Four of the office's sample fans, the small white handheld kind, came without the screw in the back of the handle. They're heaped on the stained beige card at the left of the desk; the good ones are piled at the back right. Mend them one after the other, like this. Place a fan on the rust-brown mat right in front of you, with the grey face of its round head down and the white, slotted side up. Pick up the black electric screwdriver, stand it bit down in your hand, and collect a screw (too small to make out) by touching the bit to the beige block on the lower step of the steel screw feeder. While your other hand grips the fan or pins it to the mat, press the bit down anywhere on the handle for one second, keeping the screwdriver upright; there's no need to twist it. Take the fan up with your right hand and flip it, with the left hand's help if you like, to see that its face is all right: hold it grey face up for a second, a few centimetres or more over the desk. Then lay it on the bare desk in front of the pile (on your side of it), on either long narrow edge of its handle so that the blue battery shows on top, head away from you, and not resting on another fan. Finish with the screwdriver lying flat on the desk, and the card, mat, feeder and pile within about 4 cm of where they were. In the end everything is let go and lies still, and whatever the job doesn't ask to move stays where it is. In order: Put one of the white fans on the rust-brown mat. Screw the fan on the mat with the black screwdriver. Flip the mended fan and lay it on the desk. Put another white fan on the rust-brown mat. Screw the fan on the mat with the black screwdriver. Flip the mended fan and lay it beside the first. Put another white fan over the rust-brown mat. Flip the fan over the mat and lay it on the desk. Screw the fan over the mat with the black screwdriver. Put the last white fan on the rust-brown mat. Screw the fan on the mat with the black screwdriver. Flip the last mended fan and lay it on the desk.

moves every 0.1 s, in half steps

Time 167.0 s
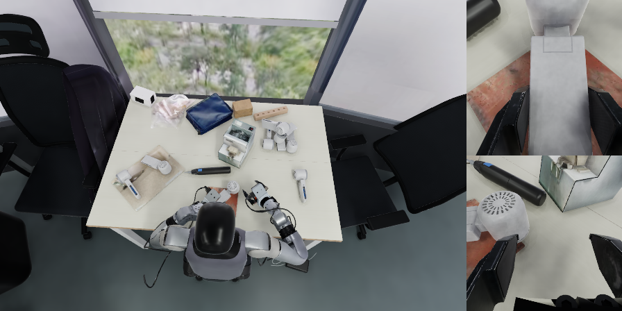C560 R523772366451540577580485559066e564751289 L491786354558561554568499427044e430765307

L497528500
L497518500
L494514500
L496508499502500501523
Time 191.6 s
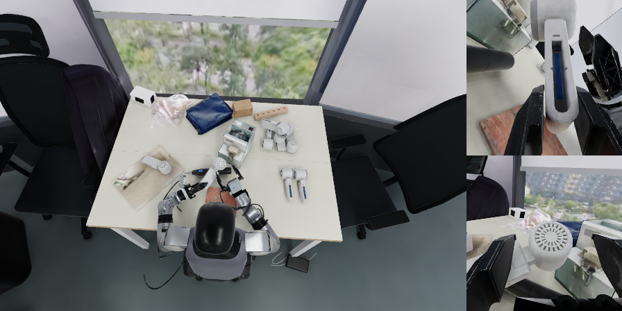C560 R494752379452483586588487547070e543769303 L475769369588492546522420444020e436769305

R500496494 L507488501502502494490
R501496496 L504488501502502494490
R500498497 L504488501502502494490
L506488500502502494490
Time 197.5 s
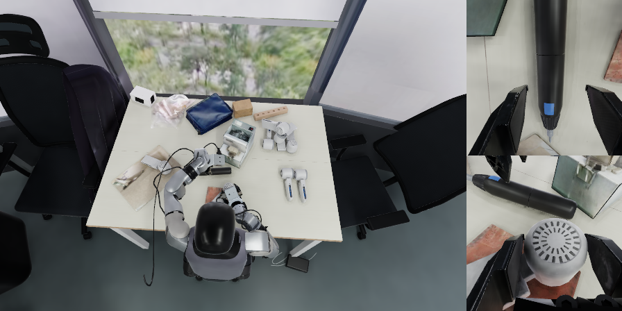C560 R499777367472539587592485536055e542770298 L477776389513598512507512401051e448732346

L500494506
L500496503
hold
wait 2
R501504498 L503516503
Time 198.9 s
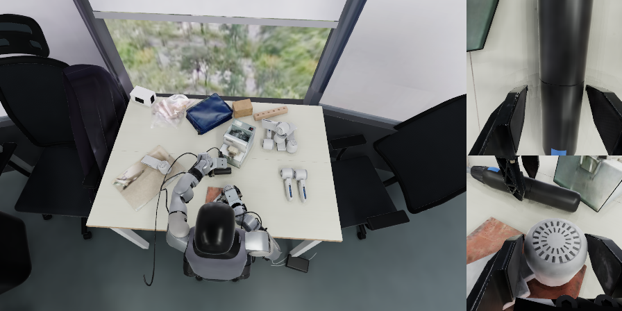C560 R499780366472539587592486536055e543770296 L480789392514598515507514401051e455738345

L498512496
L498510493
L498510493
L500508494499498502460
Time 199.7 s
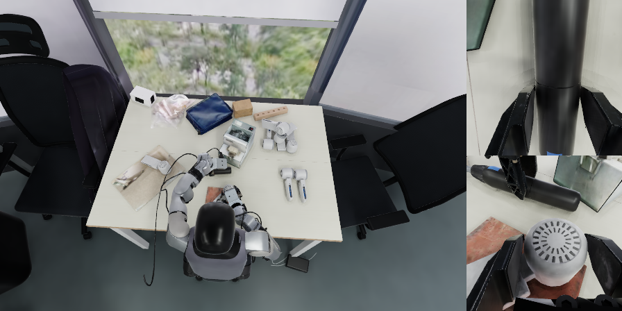C560 R499781366472539588592486536055e543770296 L479790392514598514507513401037e454738345

L500460497498502496464
L511424499502506473490
L523398504505510451490
L544374514512506425490
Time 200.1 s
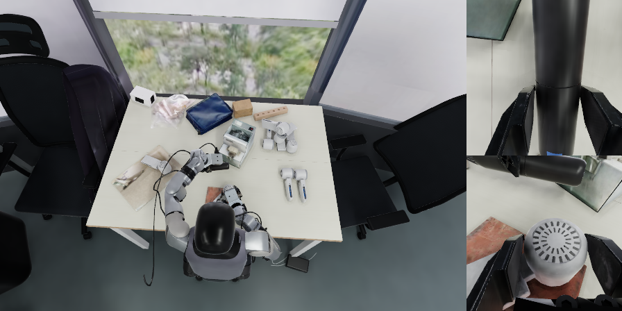C560 R499781366472539588592486536055e543770296 L478779393528595516509514401037e447735345

L561366518515504410490
L573352534524492405490
L576342547530482404490
L579338555534474405490
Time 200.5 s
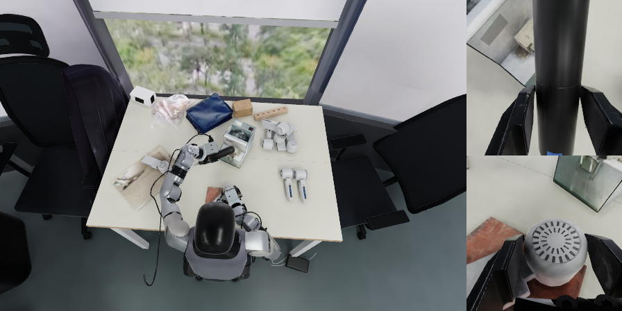C560 R499781366472539588592486536055e543770296 L488758399568566531525518405037e443736344

L577340558534470408490
L576342555534468408490
L571344553533468410490
L561354542529470414490
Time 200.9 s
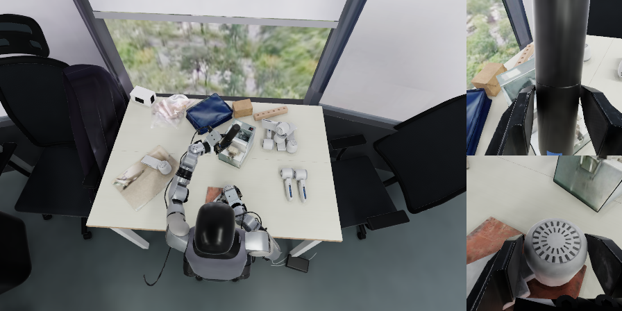C560 R499781366472539588592486536055e543770296 L502736409581520555553513416037e450740344

Re509496505 L549364535524472420490
Re509496505 L531404522518480439490
L521436510514486454490
L508474499514494472490
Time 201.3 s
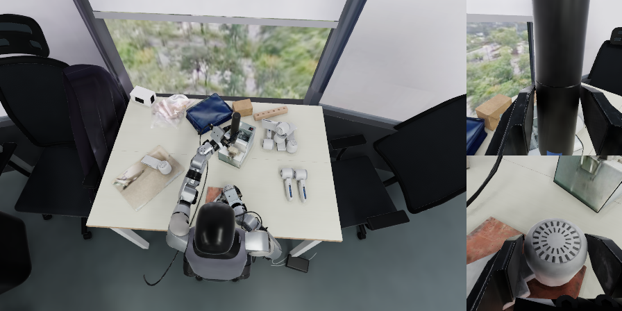C560 R499780366471539588592485537055e544770297 L508727414574491566567499425037e458743344

L504502490510500482490
L501510490509502492490
L505500488511504494490
L509494489511504496490
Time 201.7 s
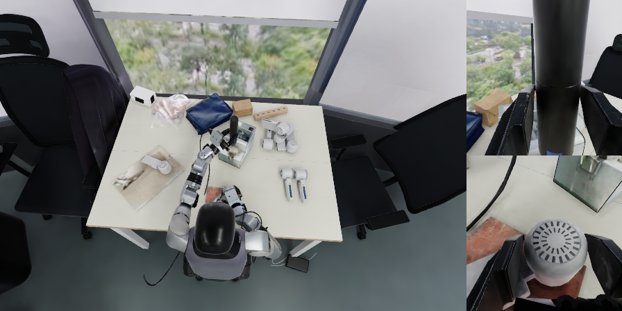C560 R499780366472539588592485536055e544770297 L506732414573488568568496427037e458747342

L510494488511504496490
L511496491508504497490
L511504491507504498490
L509504492
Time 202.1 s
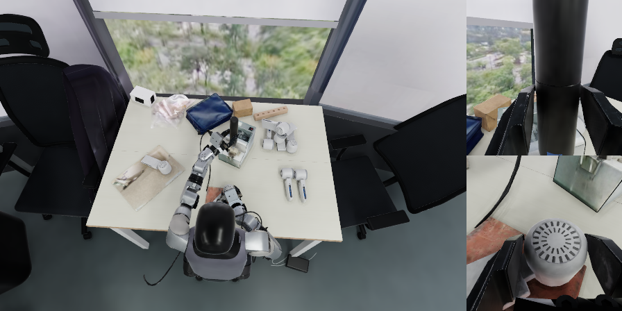C560 R499781366472539588592486536055e544770297 L507732413572484567568498426037e459748341

L509506492
L509506492
L509506492
L510506495
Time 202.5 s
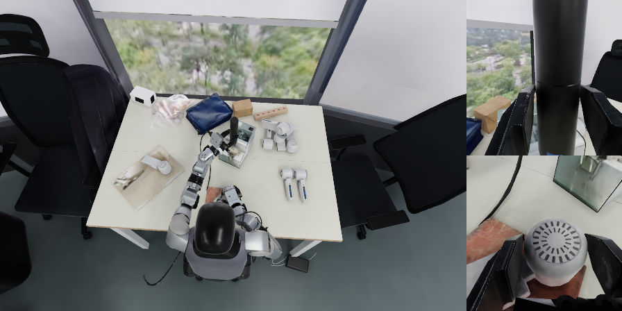C560 R499781366472539588592486536055e544770297 L507732413572483567568499426037e459748341

L511506494
L507506495
L507504495
L505504497
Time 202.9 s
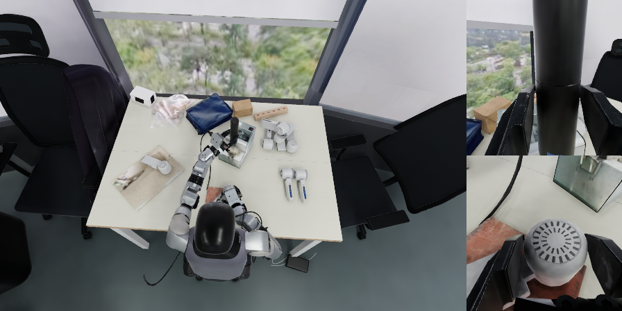C560 R499781366472539588592486536055e544770297 L507732413572482567568499426037e459748341

L505504497
L505504497
L503504497
L501492498
L501482498
L500464494
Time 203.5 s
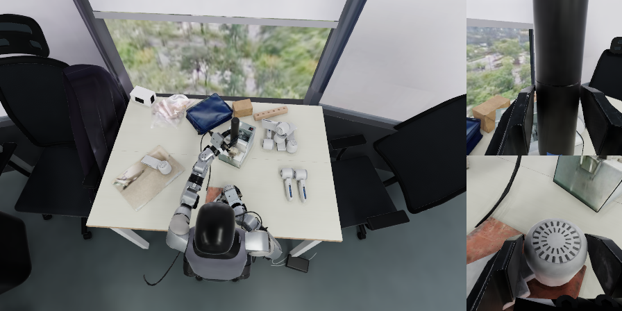C560 R499781366472539588592486536055e544770297 L507732413573484566567499426037e459748341

L495444493501504498490
L472450468507510495490
L446454443512514492490
L427466410519518490490
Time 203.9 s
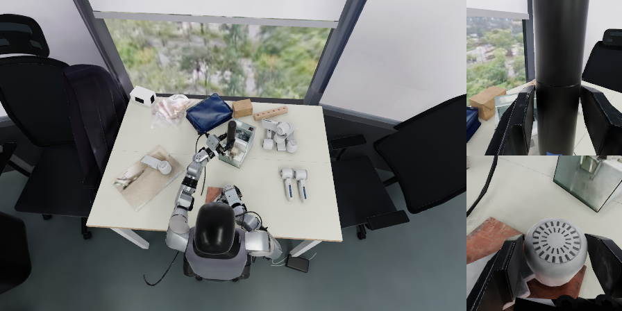C560 R499781366472539588592486536055e544770297 L502734406578491562562498422037e451752338

L421472392522522490490
L422474380522524490490
L423472375522524490490
L429474370522524487490
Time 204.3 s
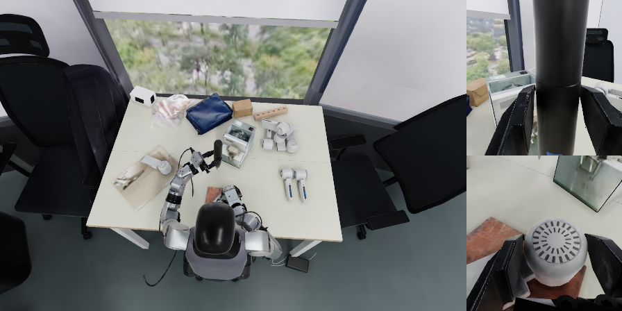C560 R499781366472539588592486536055e544770297 L488740386586489550550499414037e437761323

L432478370522522487490
L443476367522520487490
L452478366522518487490
L475476370520514486490
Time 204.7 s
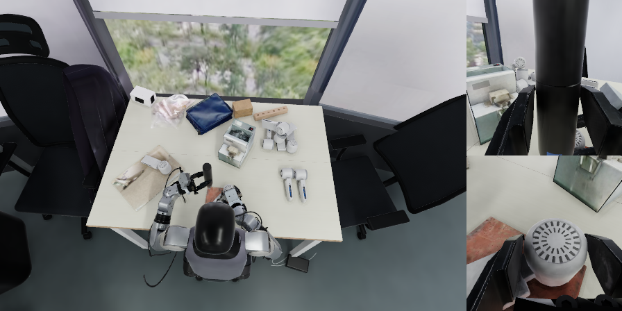C560 R499781366472539588592486536055e544770297 L479744362591484538539499408037e430765303

L490476380517510486490
L504476403515508486490
L512480425513504488490
L508496457512500492490
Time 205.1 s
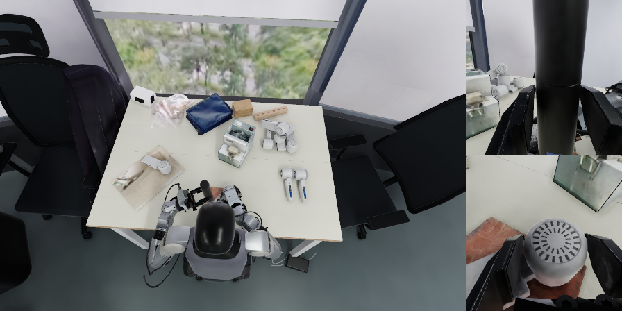C560 R499781366472539588592486536055e544770297 L480744347591477533534498406037e431765288

L504514477511500496490
L498522493511498499490
L496524499508496499490
L494522500507496501490
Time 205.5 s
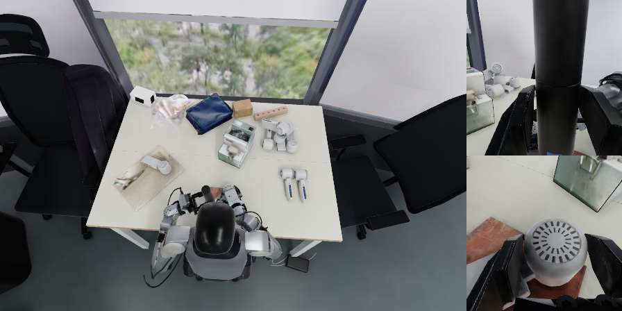C560 R499781366472539588592486536055e544770297 L482748344592475531532500405037e434766285

L493520502506496500490
L493516502506496500490
L494514500506496500490
L494510500506494500490
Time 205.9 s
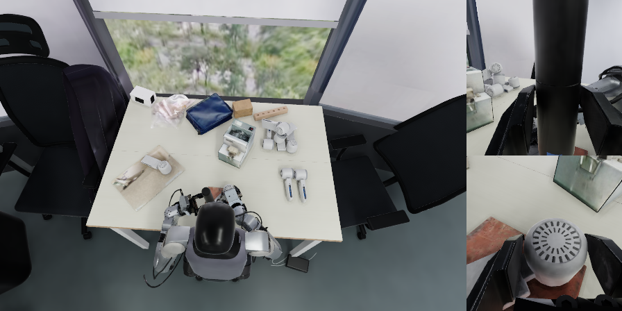C560 R499781366472539588592486536055e544770297 L481751343592473530532502405037e436767285

L495510503502494501490
L493508505500494503490
L493508505499494504490
L493508505499494504490
L493508505499494504490
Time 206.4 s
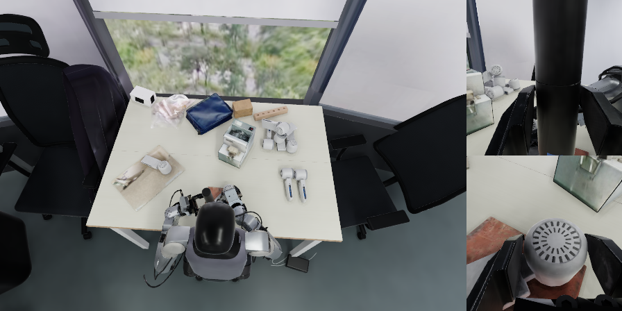C560 R499781366472539588592486536055e544770297 L482751343591472530532503405037e436767284

L493508505499496504490
L495506506
L495506506
L493506505497494503490
L493508505497494503490
L495506506
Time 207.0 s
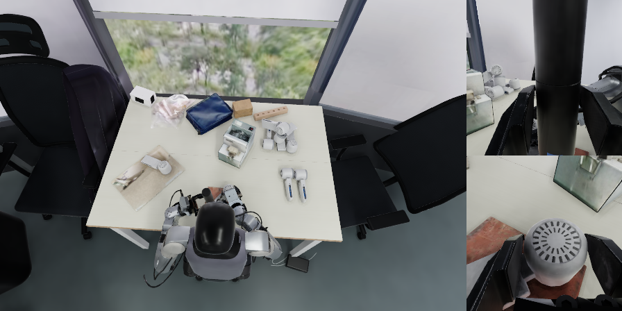C560 R499781366472539588592486536055e544770297 L482751343591472530532503405037e436767284

L495506506
L495506506
L495506506
L495506506
L495506506
L495506506
L493492508
L493480508499496504490
L482468530500502521490
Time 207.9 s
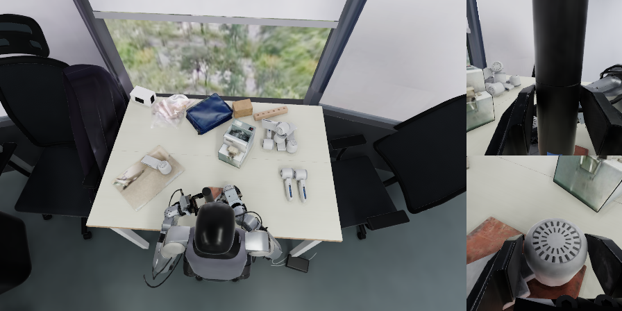C560 R499781366472539588592486536055e544770297 L481751344593478531532502405037e434766287

L471458549503506537490
R503488500 L465474581501512557490
R506474500 L466500600497514568490
R513444506511498494490 L472542618489510577490
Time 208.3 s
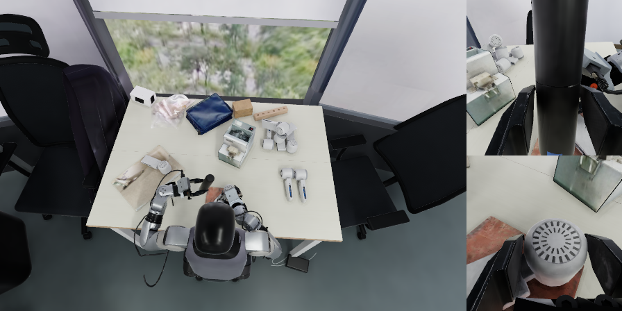C560 R500778366472540587592484537055e545769298 L477750359596516522520513403037e422757307

R519420514525498487490 L483574618485506585490
R530406526547496467490 L492600610484502589490
R538402535564494450490 L498608604484500592490
R541406541577492435490 L501608591486496593490
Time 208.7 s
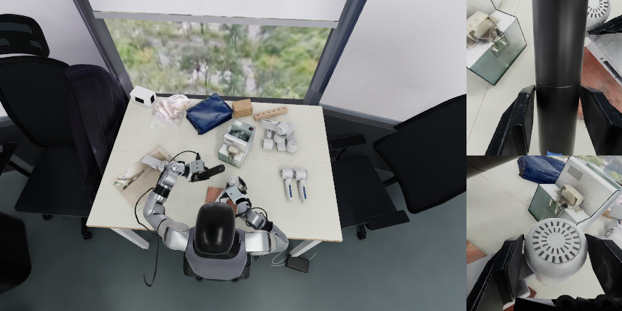C560 R506764372475520595582453532055e552763304 L478766378574566515509512401037e427745330

R535410539581490430490 L500602582490494592490
R538426535578492422490 L495584567495492585490
R539438531576492418490 L489564559500492577490
R540452527572492414490 L486540546504492556490
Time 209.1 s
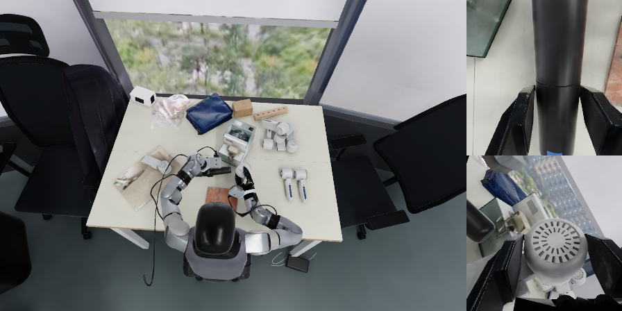C560 R514753378470491595546412506055e563751308 L480783388533594511505510401037e444740343

R541462522568492408490 L487528536506492539490
R542470518567502407490 L491516526506494521490
R542476515567512410490 L499508523508498507490
R544480514570524413490 L503492521508502499490
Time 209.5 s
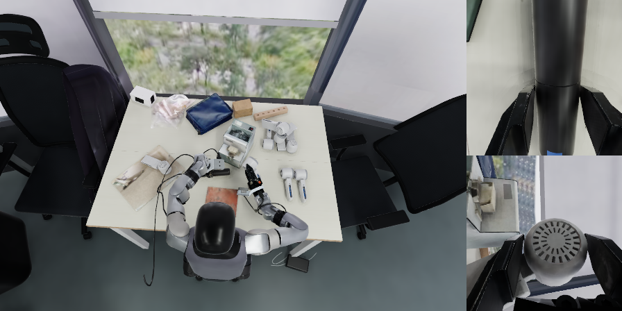C560 R521750381461476589494404472055e566743309 L478790389518598510507509401037e451740345

R549480513574532411490 L508484518508502497490
R549476508577532411490 L507482517508502497490
R547474504577530411490 L507480517508502497490
R544468501573524412490 L507480517508502497490
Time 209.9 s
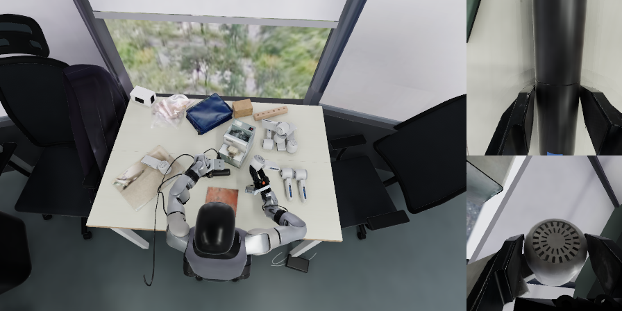C560 R527749382460464584449433446055e565745311 L478790389519598510507509401037e451740345

R540466500570520413490 L507480517508502497490
R533464499560514425490 L506482511
R530464499552512437490 L505484510
R520470499537506458490 L503490505
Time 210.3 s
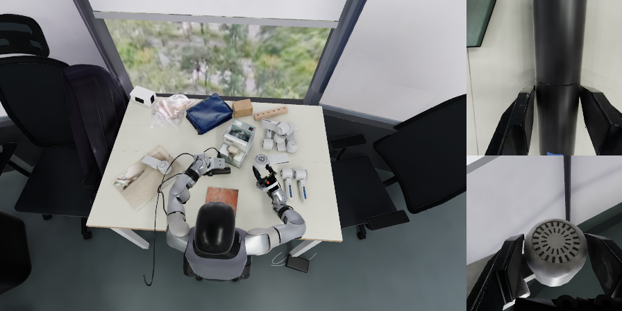C560 R532745382447458573424486436055e564744313 L479788391520597513506512401037e451739345

R517474499525506474490 L502494504
R513480500515504486490
R510480501511504494490
R511480502510504495490
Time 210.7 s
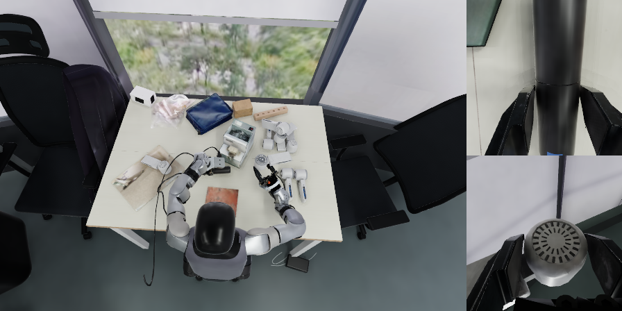C560 R533745382444458571423494436055e564744313 L479788392520597514506513401037e451739345

R510480504508504497490
R510480504508504497490
R509484502507502498490
R506490502
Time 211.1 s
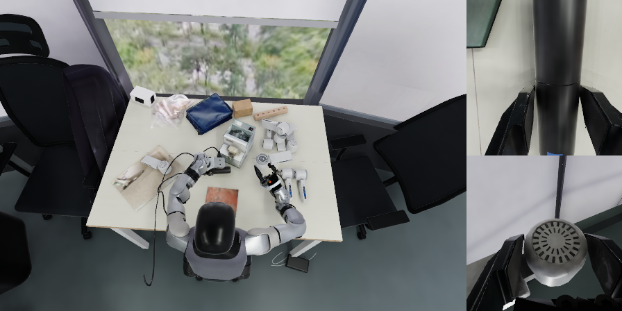C560 R534743382444457570423497437055e564743313 L479788392520597514506513401037e451739345

R504494501
hold
hold
hold
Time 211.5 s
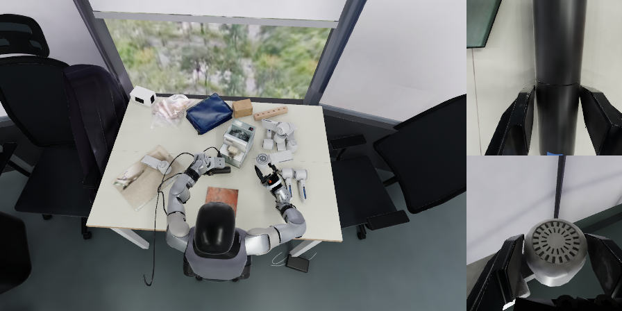C560 R534742382444456570423498437055e564743313 L479788392520597514506513401037e451739345

hold
hold
L500504500
L500508500
L500514500
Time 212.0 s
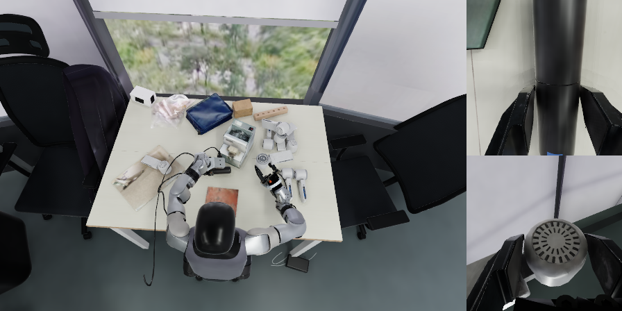C560 R534742382444456570423498437055e564743313 L479788391520597513506512401037e451739345

L497516500
L496514499500498500520
L496512499499498502520
L495502496499498502516
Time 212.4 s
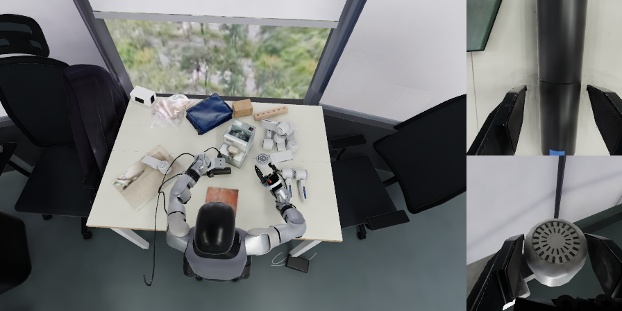C560 R534742382444456570423498437055e564743313 L480789392521597514506513401054e451739345

L492496493
R502504504495504503490 L481468489498496499500
R503508508488508508490 L471446488498492493500
R512520523468522522490 L442434487498472475500
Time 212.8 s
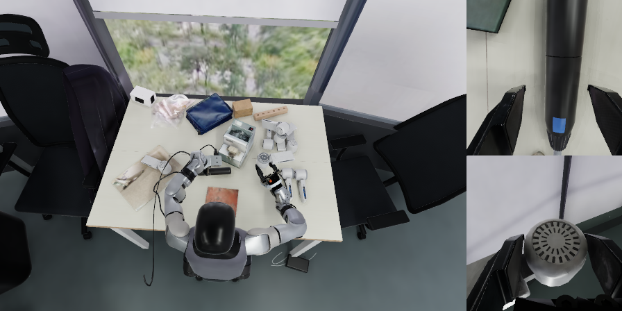C560 R535742383447457573421495439055e565743313 L475783392520597516509515402055e447737345

R517534536449530535490 L425436486497458458500
R516544548432538545490 L397448485499444446500
R515550556423542550490 L390458487501440440500
R514556557417546550490 L377466492507436440513
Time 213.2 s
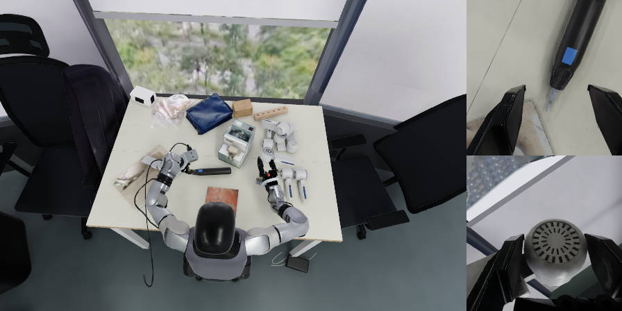C560 R540749393480482596416453474055e565738314 L453774390539588528547507412058e428738335

R513562556414548547490 L374470497511436441513
R512566550415550546490 L369470498516436445507
R512568545417552544490 L364468499516434448500
R520576535421560543490 L376466496516438453500
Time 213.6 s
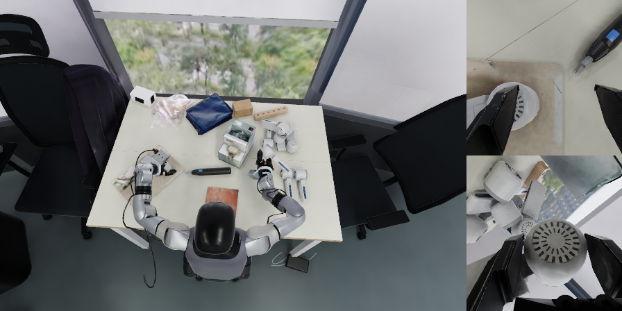C560 R542758401506525597430432522055e563735321 L432771390548573549575495434067e419740324

R532578527423568537490 L389468494515444458500
R539580513434572533490 L426476491509462471500
R546578502441572528490 L451484492506476481500
R546570492456566523490 L477496493502488491500
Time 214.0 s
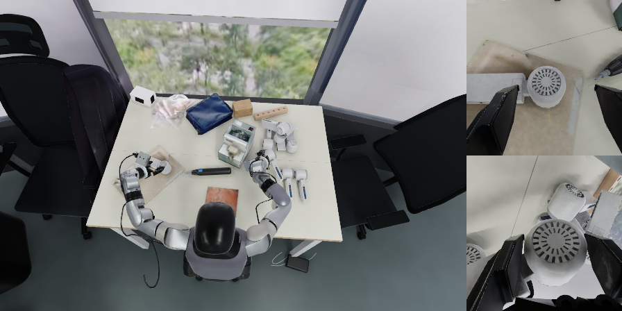C560 R547774404534568565470442576055e549736334 L417766390545560566588483455067e416740320

R545558488466558518490 L487504491498494496500
R536544486477546512490 L492506491
R528532489485536508490 L495506490
R519516493492522503490 L494506492
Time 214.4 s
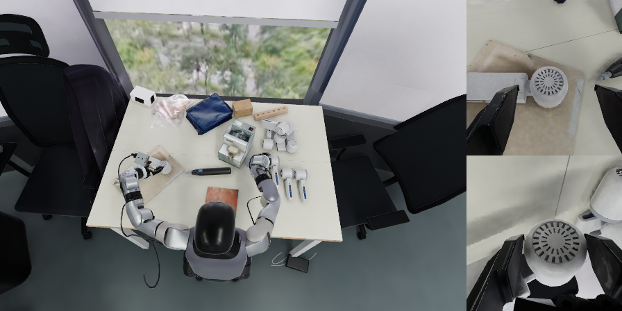C560 R553782402542579544498453588055e540738338 L417765390545559567588483456067e416741320

R511506496496510499490 L494506492
R503498503 L495506493
R496496505 L498506493
R495494506 L498504496
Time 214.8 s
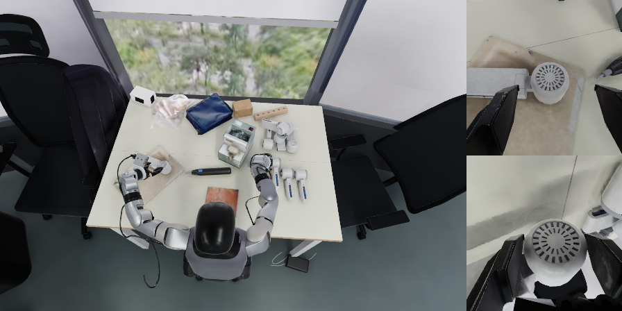C560 R554783401543581540502454589055e538738339 L416766389545560567588482457067e416740319

R495492506
R495492506
R496494505
R497498503
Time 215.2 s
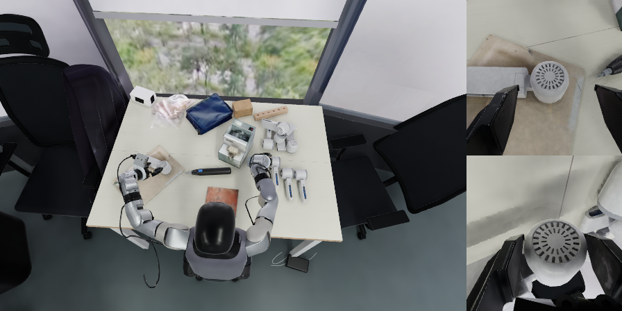C560 R554783402544580541500454589055e538737339 L416766388545560567588482457067e416740319

hold
hold
hold
hold
R500506500 L505512510
